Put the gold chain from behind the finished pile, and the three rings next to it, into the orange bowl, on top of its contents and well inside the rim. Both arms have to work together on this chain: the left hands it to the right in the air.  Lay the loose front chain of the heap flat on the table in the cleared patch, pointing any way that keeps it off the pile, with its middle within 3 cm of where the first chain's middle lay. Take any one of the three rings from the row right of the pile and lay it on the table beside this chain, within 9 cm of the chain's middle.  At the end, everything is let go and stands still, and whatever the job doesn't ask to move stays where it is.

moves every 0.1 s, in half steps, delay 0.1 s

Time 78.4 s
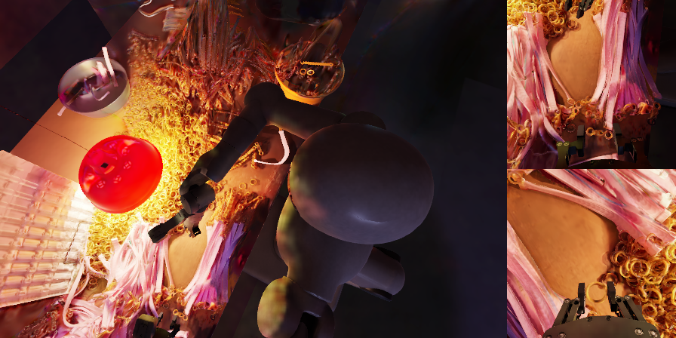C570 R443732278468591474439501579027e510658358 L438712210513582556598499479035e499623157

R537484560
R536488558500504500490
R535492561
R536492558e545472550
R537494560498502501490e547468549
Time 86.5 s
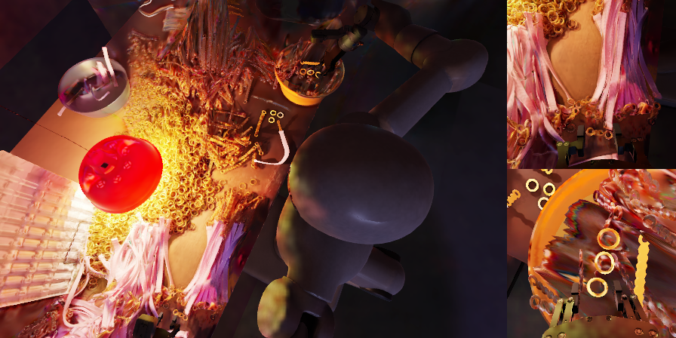C570 R572712438459591497494500600041e623625367 L438712210513582556598499479035e499623157

R458476458500488500500
R456488455501488502500e502476487
R452496449501486502500e499476491
R457500449500486500500
R453502451501486502500
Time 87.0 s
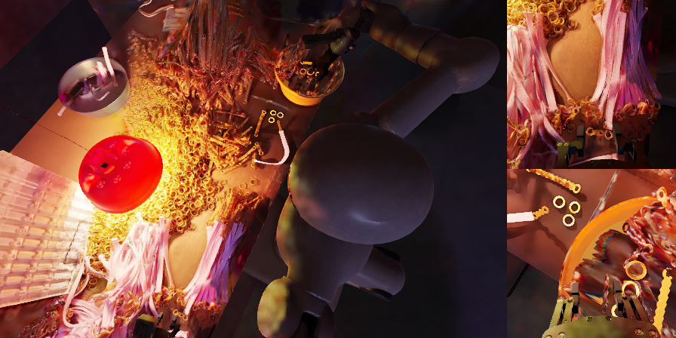C570 R561709425458590492483501598041e625621364 L438712210513582556598499479035e499623157

R454504453502484503500
R452506452503484505500
R450508453504484507500
R452510452504482507494
R453514451503482505494
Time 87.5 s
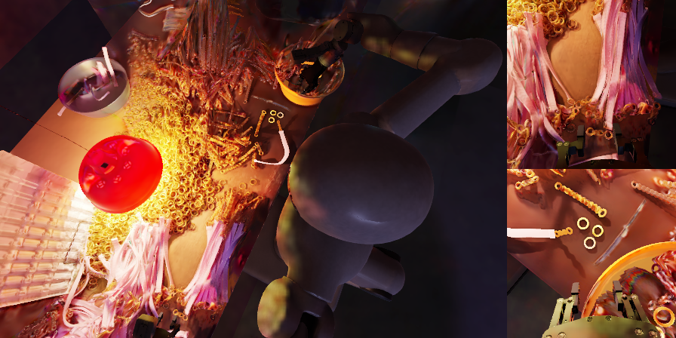C570 R549712413456589488469497595040e625621364 L438712210513582556598499479035e499623157

R452516452504482507494
R451518451502482508500
R451520451502482508495
R451520451504482507500
R451518451504482507500
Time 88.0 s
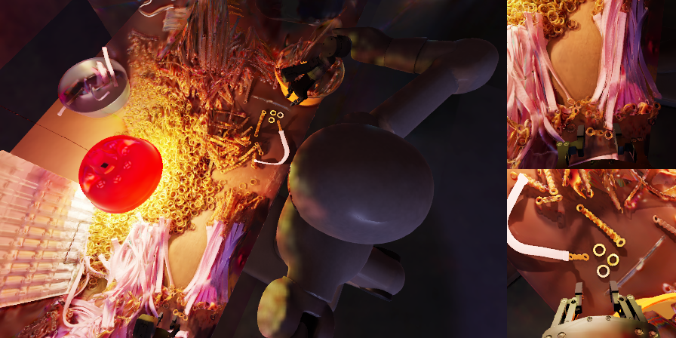C570 R539716402454587485456492590032e624622365 L438712210513582556598499479035e499623157

R451516451502482508500
R451518451502482508495
R451520451504482507495
R451524451502484508495
R453526451501484506500
